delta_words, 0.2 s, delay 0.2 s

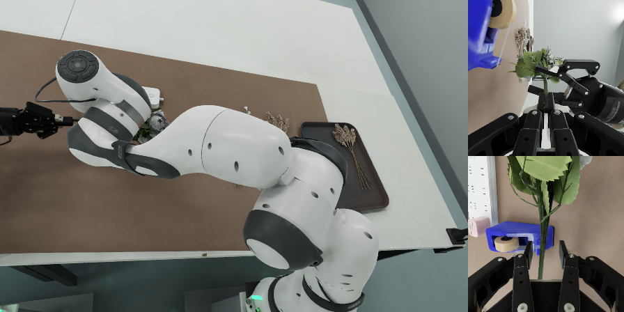R -192 731 497, -5 95 31, 20 31 -93, 41. L -277 717 481, 98 -3 19, -3 -100 4, 6. Camera 851, 23 82 52, 96 -27 0

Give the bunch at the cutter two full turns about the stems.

R right 4 up 5 near 2 tipaway 12 cw 1 tipleft 3 close 1 L right 1 down 8 near 4 tipnear 48 cw 1 tipright 8 close 6
